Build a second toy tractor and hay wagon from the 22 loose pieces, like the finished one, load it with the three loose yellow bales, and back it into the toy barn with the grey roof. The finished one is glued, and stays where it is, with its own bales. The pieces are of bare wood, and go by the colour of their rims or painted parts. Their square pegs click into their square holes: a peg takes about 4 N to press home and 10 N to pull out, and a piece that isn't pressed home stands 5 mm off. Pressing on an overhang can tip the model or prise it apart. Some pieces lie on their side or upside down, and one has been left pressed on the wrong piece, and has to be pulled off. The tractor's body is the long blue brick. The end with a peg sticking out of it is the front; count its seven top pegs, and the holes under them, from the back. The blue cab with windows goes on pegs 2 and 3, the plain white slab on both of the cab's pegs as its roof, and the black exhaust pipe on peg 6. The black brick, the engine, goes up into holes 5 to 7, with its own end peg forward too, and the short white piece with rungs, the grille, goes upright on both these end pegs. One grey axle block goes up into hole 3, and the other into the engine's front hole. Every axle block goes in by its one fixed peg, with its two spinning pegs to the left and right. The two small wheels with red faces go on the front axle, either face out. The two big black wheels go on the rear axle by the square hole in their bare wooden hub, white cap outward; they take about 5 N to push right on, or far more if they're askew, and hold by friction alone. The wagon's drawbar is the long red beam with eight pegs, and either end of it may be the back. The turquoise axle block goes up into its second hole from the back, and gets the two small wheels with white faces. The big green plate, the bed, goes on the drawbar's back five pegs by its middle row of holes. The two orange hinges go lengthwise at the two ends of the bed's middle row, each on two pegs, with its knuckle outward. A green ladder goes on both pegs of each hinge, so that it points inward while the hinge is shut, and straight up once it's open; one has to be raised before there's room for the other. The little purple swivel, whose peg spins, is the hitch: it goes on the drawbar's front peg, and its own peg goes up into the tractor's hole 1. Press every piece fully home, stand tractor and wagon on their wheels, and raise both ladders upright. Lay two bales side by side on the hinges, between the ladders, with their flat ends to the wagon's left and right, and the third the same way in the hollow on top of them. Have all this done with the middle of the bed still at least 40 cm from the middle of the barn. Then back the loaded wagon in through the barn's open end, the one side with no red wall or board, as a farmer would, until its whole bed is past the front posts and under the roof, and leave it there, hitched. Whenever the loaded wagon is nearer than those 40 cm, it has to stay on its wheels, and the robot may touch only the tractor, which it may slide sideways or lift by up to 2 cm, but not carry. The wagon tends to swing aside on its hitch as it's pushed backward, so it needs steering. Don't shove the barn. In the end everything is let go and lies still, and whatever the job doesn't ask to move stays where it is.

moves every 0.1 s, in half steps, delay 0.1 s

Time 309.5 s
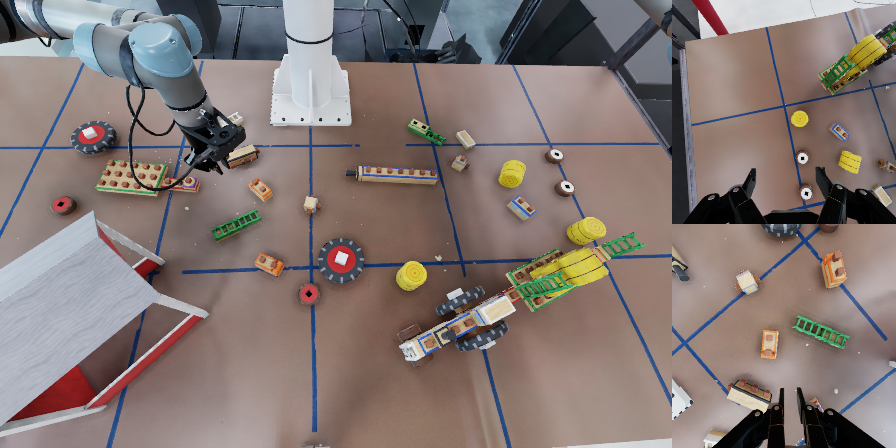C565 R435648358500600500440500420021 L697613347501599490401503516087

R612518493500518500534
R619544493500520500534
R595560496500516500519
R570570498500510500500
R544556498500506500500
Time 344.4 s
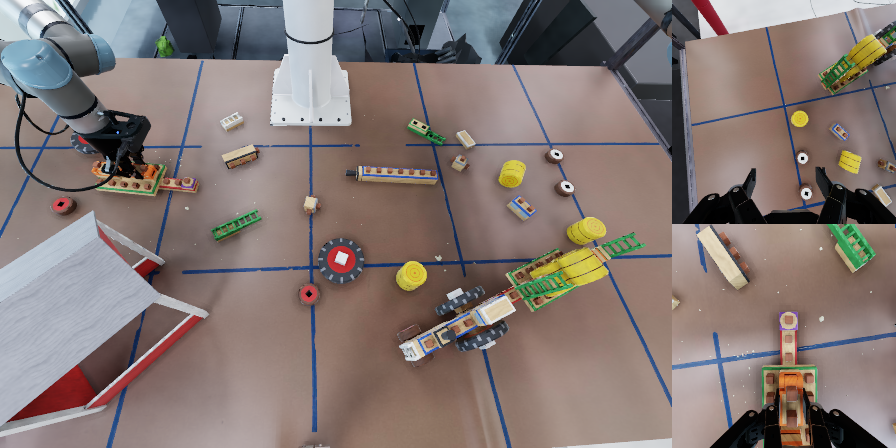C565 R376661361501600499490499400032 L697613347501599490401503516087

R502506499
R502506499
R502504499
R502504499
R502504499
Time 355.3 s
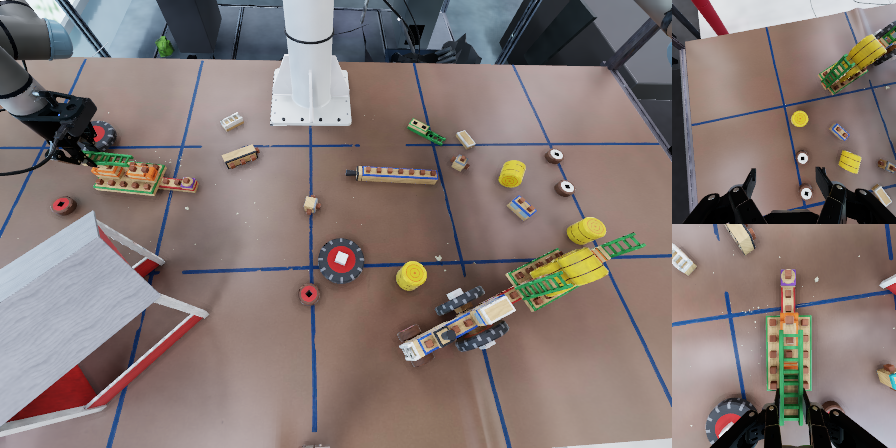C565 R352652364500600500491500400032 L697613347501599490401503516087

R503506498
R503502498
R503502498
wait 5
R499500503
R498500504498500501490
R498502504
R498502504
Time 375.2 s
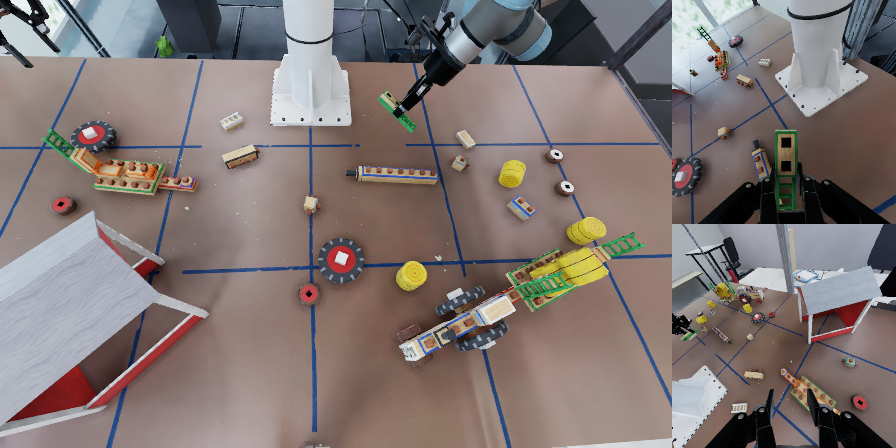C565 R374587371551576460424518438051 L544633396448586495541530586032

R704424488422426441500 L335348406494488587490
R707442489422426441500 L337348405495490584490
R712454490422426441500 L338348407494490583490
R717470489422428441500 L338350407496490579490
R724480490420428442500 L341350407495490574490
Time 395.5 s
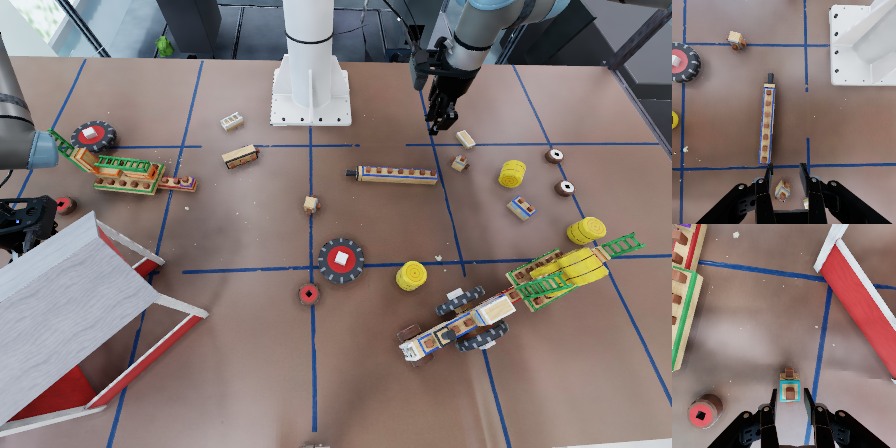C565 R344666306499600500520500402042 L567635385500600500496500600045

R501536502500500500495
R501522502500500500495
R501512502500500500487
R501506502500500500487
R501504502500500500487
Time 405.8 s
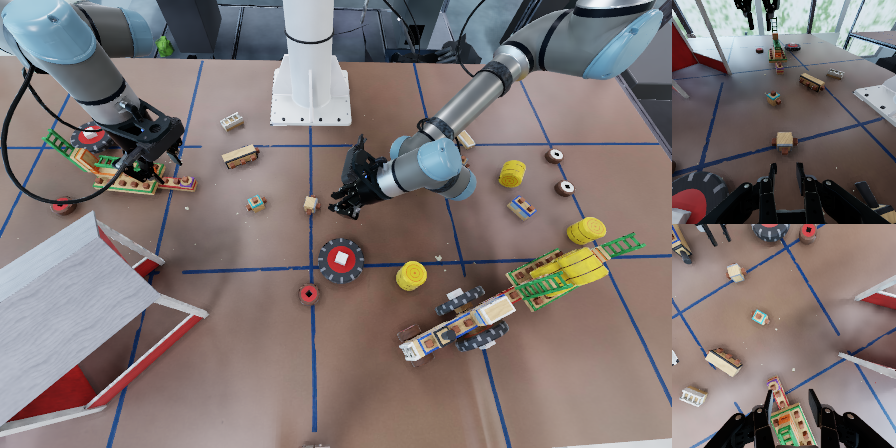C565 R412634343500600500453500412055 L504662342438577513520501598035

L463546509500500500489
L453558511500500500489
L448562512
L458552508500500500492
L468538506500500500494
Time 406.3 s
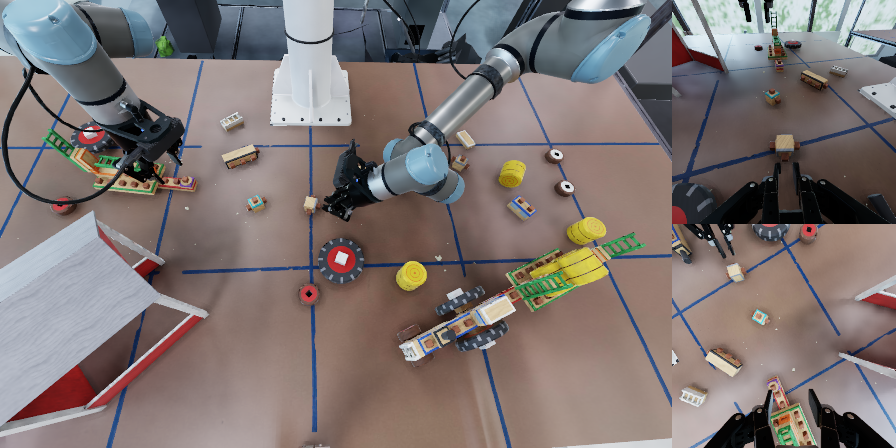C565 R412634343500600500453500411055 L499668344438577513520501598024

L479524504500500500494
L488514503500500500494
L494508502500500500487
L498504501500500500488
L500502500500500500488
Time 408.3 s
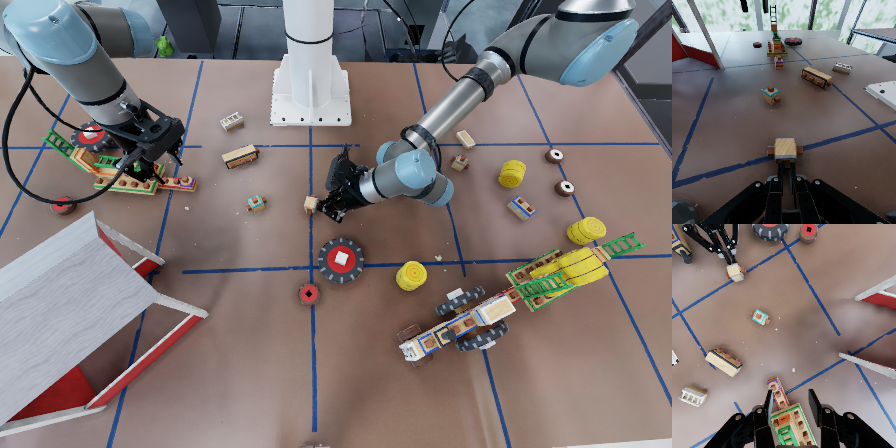C565 R412634343500600500453500412055 L496671344438577513520500598013

L584430498496496457490
L612448500494494435490
L630464500493492422490
L639474501492490410490
L643480501491490401490
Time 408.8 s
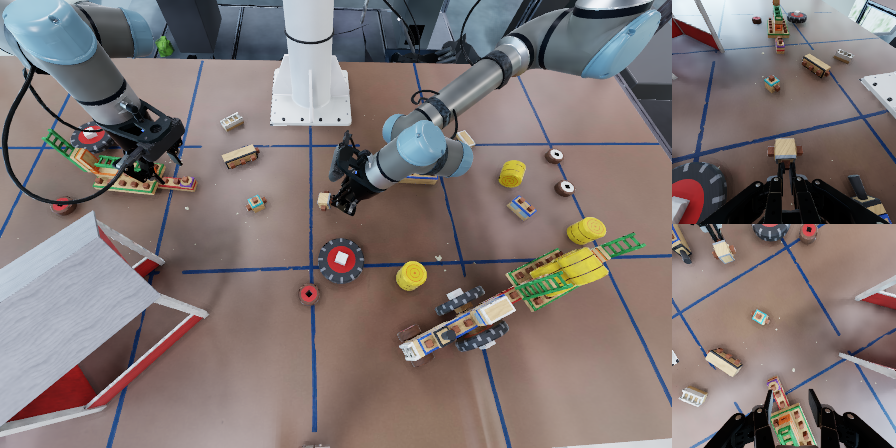C565 R412634343500600500453500412055 L508663344457590510517498598013

L644482503492488396490
L642482506492490391490
L637478507492490391490
L637474507491490389490
L639472506491490389490
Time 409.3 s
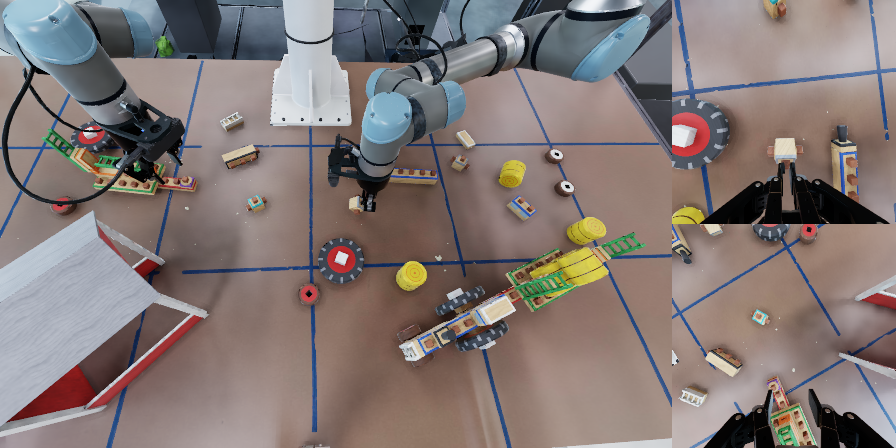C565 R412634343500600500453500412055 L530662343510599504508495600013

L641470505491490389490
L650472504493490393490
L654472503494490397490
L631494504495492418490
L606518503497496440490
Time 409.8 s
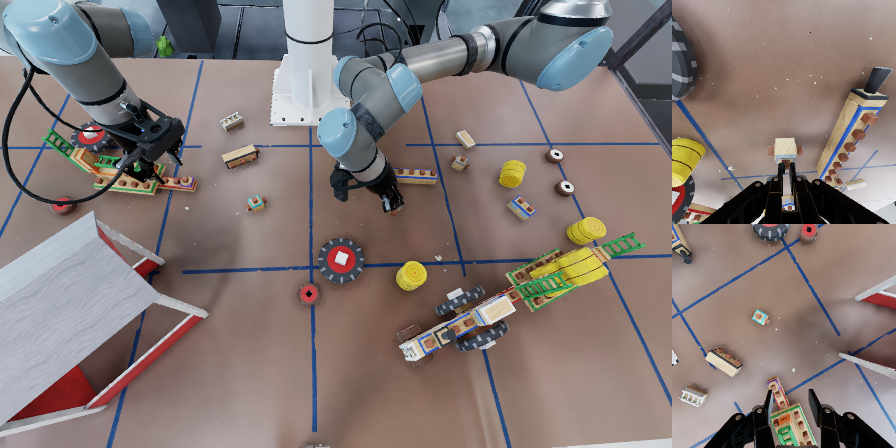C565 R412634343500600500453500412055 L552658343561579503499497600013

L569522503498498463490
L540522503499500479490
L520514501498500489490
L508508502
L501504502
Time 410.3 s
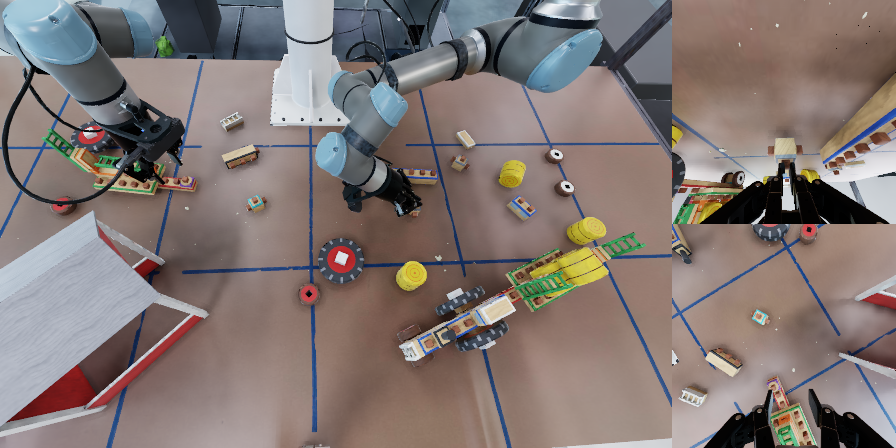C565 R412634343500600500453500412055 L563661343576565503497498600013

hold
hold
hold
hold
hold
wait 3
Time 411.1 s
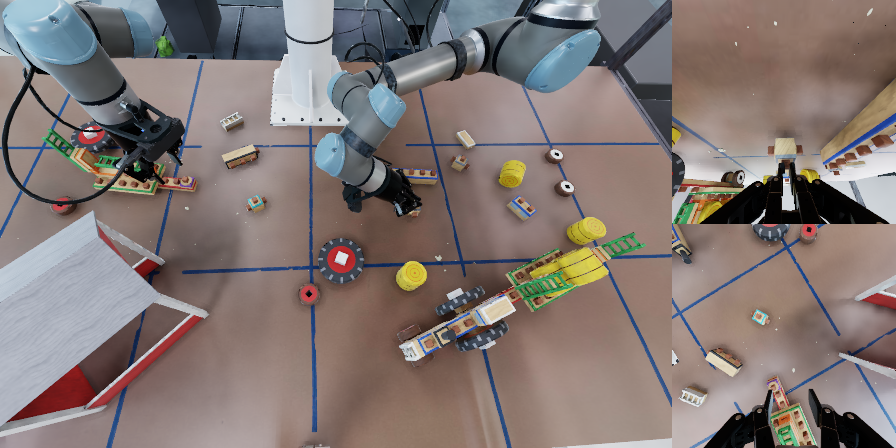C565 R412634343500600500453500412055 L563661344577564503497499600013

L500504500
L500510500
L500514500
L502520499
L500516500
L500512500
L501508502501500502524
L501504502501500502524
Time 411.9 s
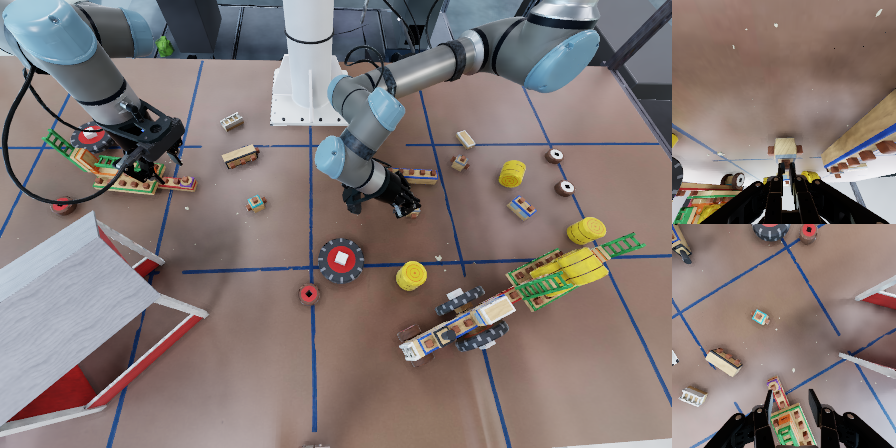C565 R412634343500600500453500412055 L563663343576564503497499600013

L501504502501500502524
L503502501500500500524
L503502501500500500515
hold
hold
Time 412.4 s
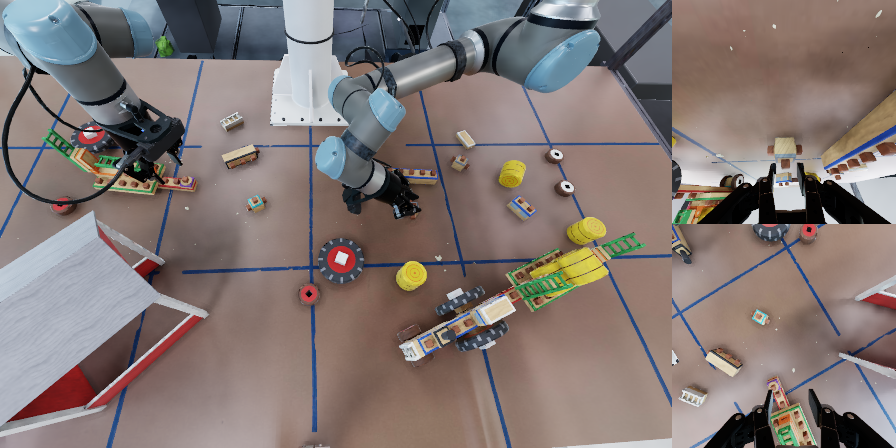C565 R412634343500600500453500412055 L563664344576565503497499600037

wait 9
R512514526500484500512 L484468501499496503500
R526528552500470500512 L471438502497494507500
R545550592500434500512 L478414507490480533500
R559568626500404500512 L493398507482466557500
R570578650500378500500 L509400511476454577500
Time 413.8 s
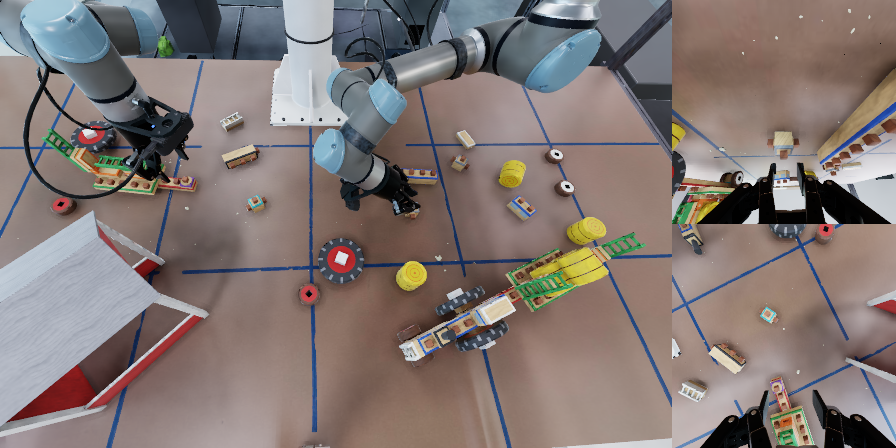C565 R414637348500600500465500406066 L561658344573568504494500600037

R577584664500362500500 L523404514472446589500
R575584661500368500500 L530408514469442596500
R570582654500378500500 L533408514468440599500
R553586620500410500500 L539406516471444595500
R538588589500438500500 L543404515472446589500
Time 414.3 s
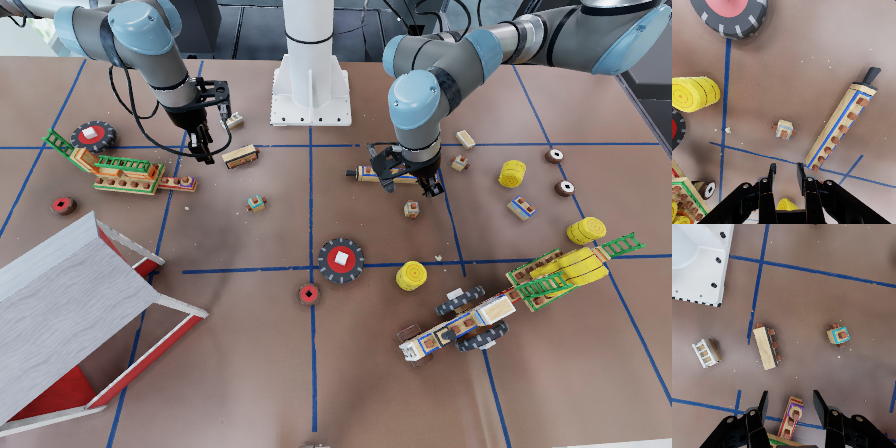C565 R425649371500600500528500404067 L564645346534594507466506594037

R523570554500464500500 L535424513480462565500
R511550531500482500500 L524444511488474544500
R504530517500492500500 L514466507495486525500
R501516509 L507480503496494512500
R499510506 L504490500499496506500
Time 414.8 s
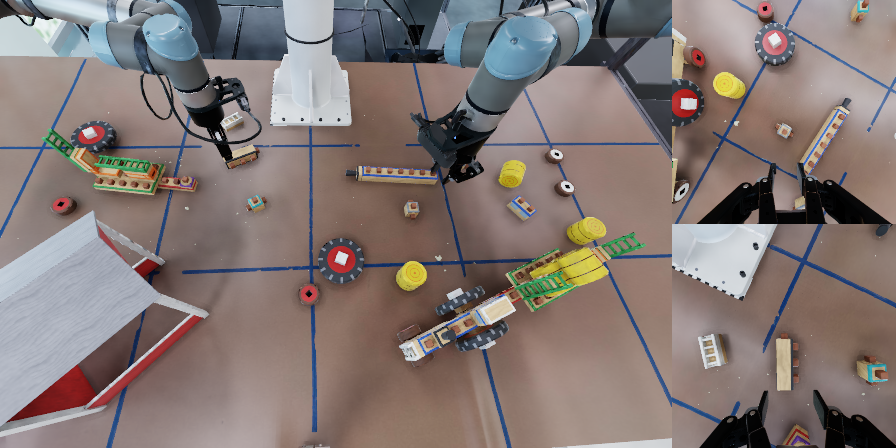C565 R429658379500600500547500412067 L568636348502600501447500585037

R499506503 L502494499
R499504503
hold
hold
hold
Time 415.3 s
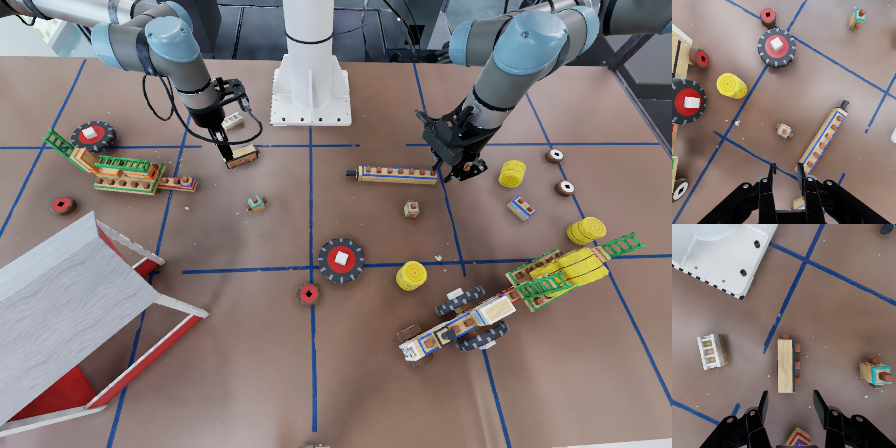C565 R429659380500600500548500412067 L569634348500600500446500584037

hold
R499530498500500500487
R499560498500500500487
R499576498500500500487
R499582498
R502568499499500498493
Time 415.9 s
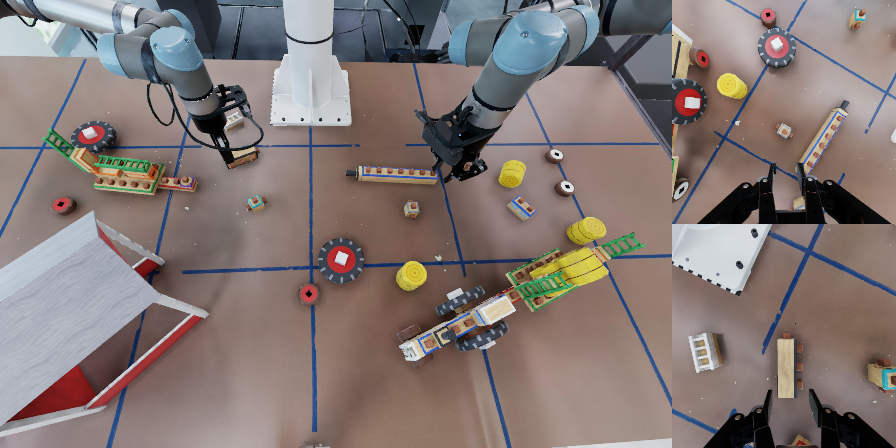C565 R429665380500600500548500412055 L568634347500600500446500584037

R502550499499500498495
R503532501499500498495
R504518500500500500495
R504508500500500500486
R504504500500500500487
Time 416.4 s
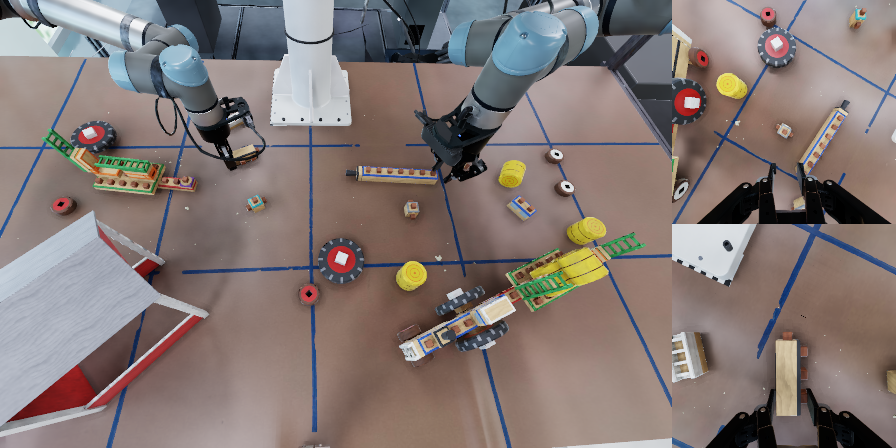C565 R428672380500600500548500412049 L568635348500600500446500584037

R504500500500500500487
R502500499
R500496500500500500492
R496490500500500500492
R497492499500500500492
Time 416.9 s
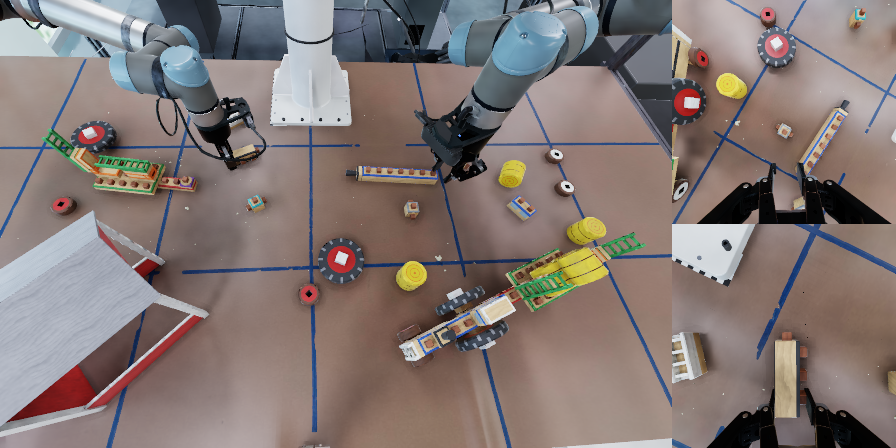C565 R429672380500600500548500412043 L568635348500600500446500584037

R497492499
R499494498
R499494498
R499496498
R500496500
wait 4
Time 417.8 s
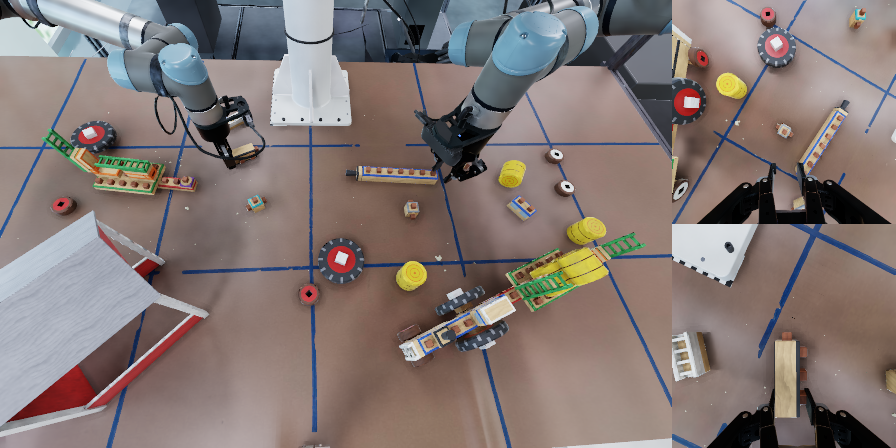C565 R428671380500600500548500412043 L568635348500600500446500584037

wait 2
R502470499 L469484508497514502514
R505438497499498498490 L439466516491528504514
R525394484489484486490 L390442528484556508514
R547360473480470472490 L351422538476580511514
R568342459469454458490 L323408547468606513500
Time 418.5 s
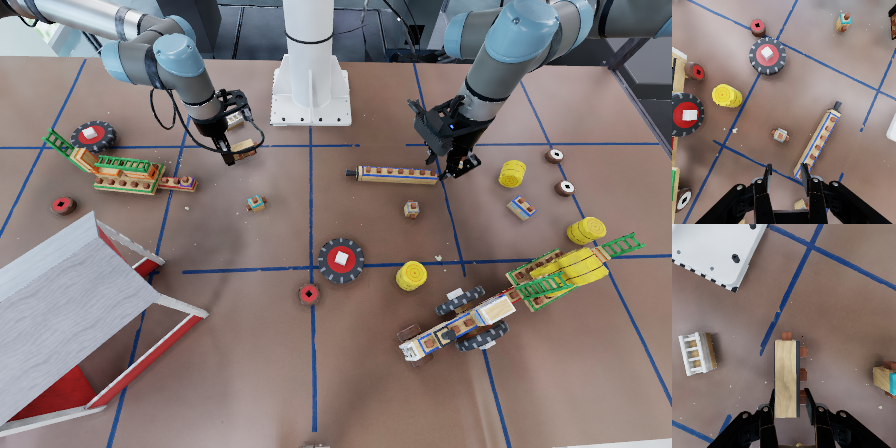C565 R429665379502600499549498413043 L562631349498600497455502590050

R586332449458440446490 L305398551463626517500
R594332447451430439490 L302396554457640518500
R596334446448426434490 L299394553455648519500
R595338448446422430490 L302394554454654520500
R594340450446422430490 L304396554452656521500
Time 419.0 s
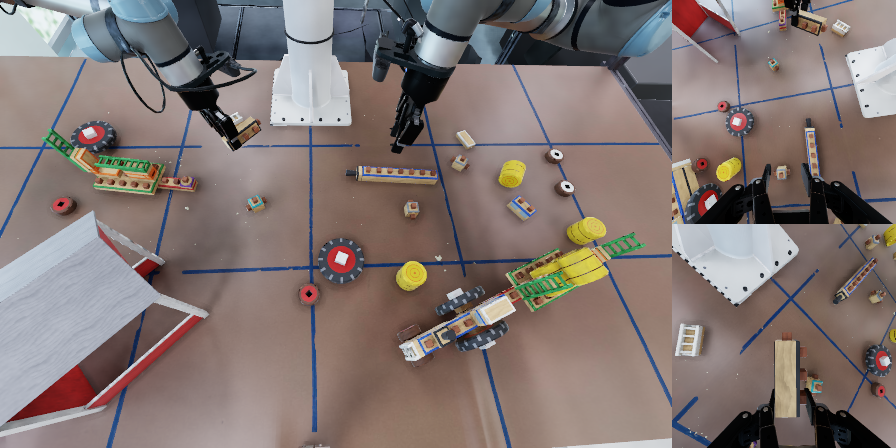C565 R442641372532593484568466435043 L534617356483597484517519597051

R594336450446422430490 L304394554452656521500
R594336450444422431490 L303392555452656521500
R587342451450428437490 L298390558454652520500
R587346454453434442490 L296390560455648519500
R574366460463448453490 L304398557459628517500
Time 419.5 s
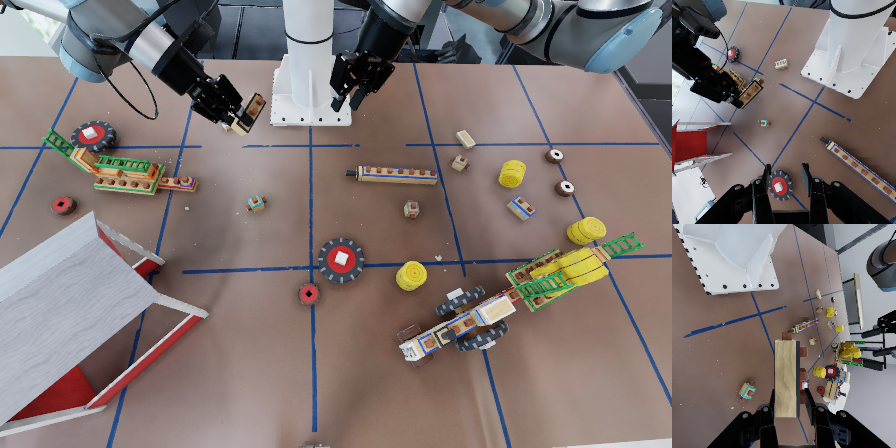C565 R456617364569570482566429478043 L505601364459590485576543548051

R566382465470458465490 L311406554465612515500
R546418475479474475490 L337440543474582512500
R530448483489484486490 L360474533482558509500
R515472490493492493490 L403494522489534505500
R508486495498496497490 L438502514495520503500
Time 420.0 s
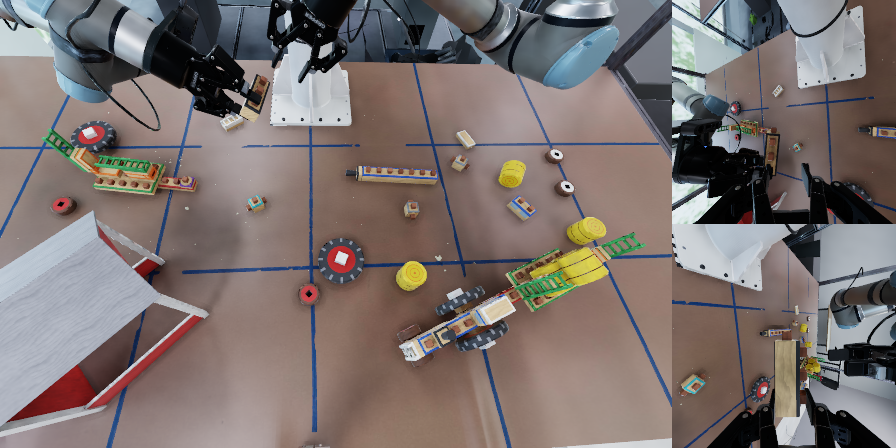C565 R465601359583554488554416501043 L478589371447585496585553496051

R505494497 L465504508498510501500
L482502505
L491502504
L494502502
hold
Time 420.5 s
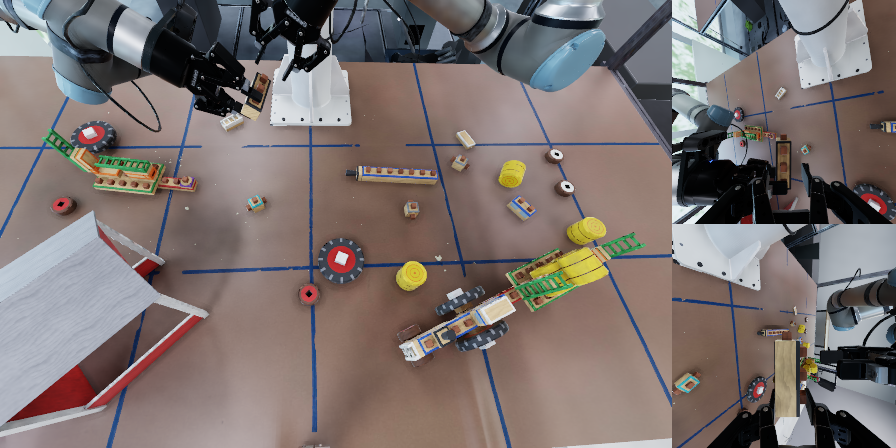C565 R466600359584553489553416503043 L472589372446584498584553490051

hold
hold
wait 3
L487520499500500500492
L475540497500502500492
L463556495500502500492
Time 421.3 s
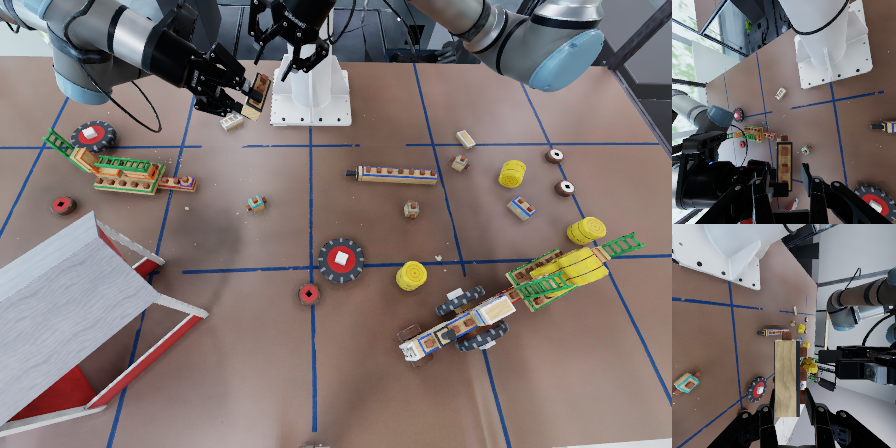C565 R466600359584553489553416503043 L472590372446584498584553489051

L456566495
L459562495
L463556498
L470544498498500501494
L478532500498500501494
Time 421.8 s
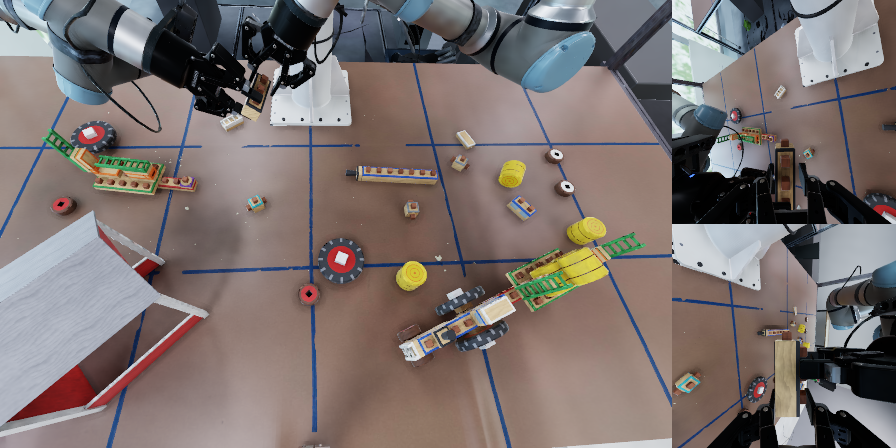C565 R466600359584553489554416502043 L466599372447584499584553489043

L486520500500500500494
L490512499
L494506499500500500486
L497502499500500500487
L497500499500500500487
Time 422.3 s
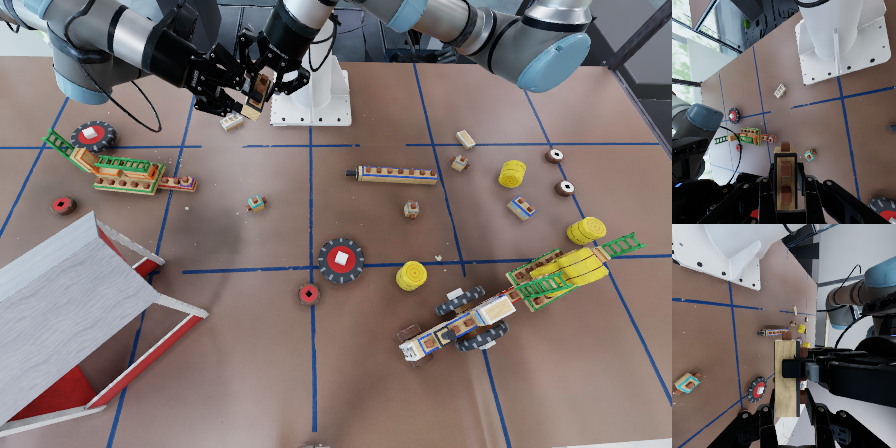C565 R466600359584553489554416502043 L464602372447585498584553489037

L497500499500500500487
L500500500500500500492
L500500500500500500492
L500500500500500500492
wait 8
R500500500499500498514
R500500500499500498513
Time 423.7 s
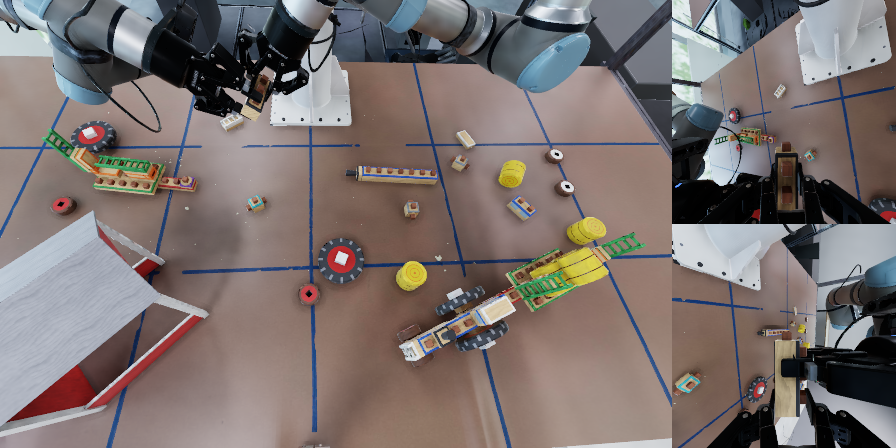C565 R466600359584553489554416502043 L464603372447584499584553489032

R500500500499500498513
R500500500500500500513
R500502500500500500506
hold
hold
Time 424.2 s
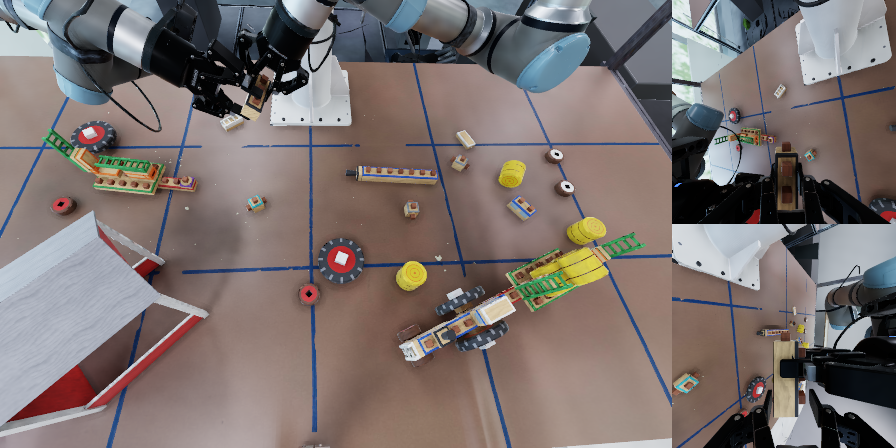C565 R466600359584552489553415503056 L464603372447584499584553489032

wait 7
R478486502
R458472505
R439460508
R424448508
R439458508
R456470505
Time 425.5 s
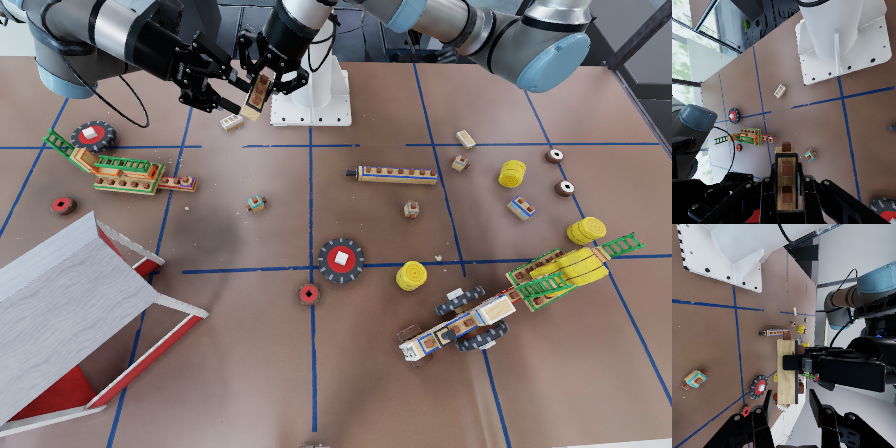C565 R460596360584553489553415503057 L464603372447584499584553489032

R474480505
R487488501
R494492502
R497494499
hold
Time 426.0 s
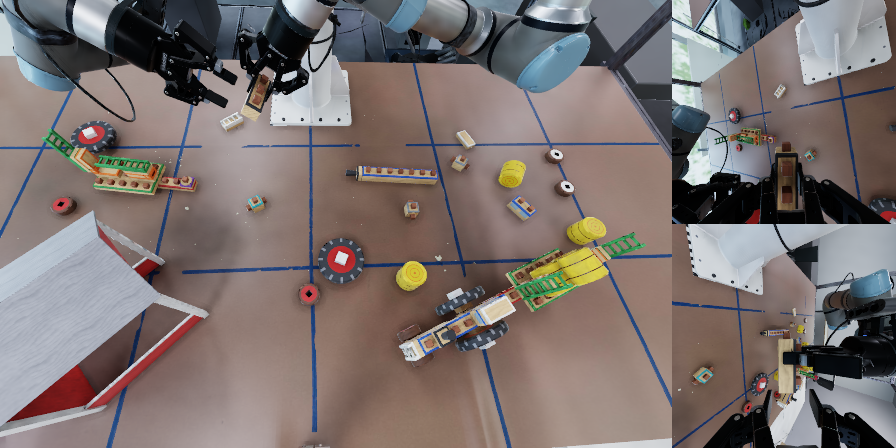C565 R455593360584553489553415503057 L464603372447584499584553489032

hold
hold
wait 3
R474510500504506507500 L529520508502490499490
R446516501508510512500 L555540515505480497490
R416550499518528529500 L598572527511460491490
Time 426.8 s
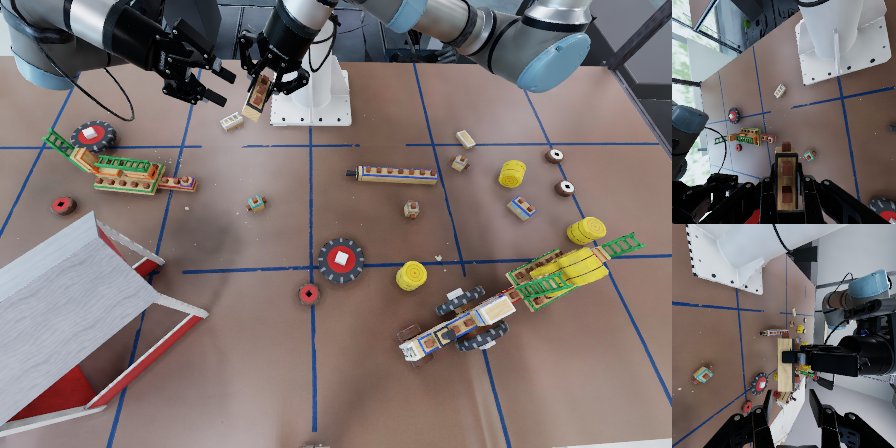C565 R454593360584553489554416502057 L465603372447585498584553490032

R396580498531544544500 L632596536517442486490
R388600496539558558500 L658614543524420482490
R388612496547568565500 L673624548528406477490
R389612497550572570500 L683630549532392475490
R392612498551576572500 L687632551535384473490
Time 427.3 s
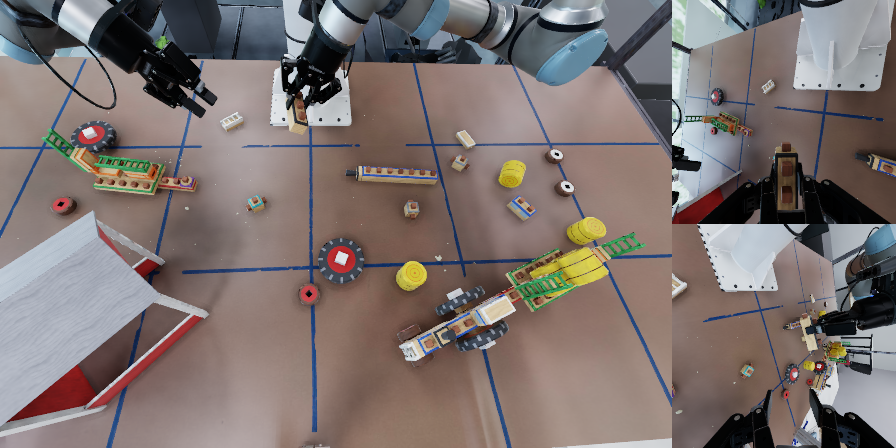C565 R441604359566573481568431476057 L484618377455589491586546522032

R390610499552576574500 L690632552535376470490
R391610501552576574500 L691632553537372469490
R390610502551574572500 L693632552537372469490
R388610503547572570500 L694632554537374469490
R397600502541560560500 L692632555534382471490
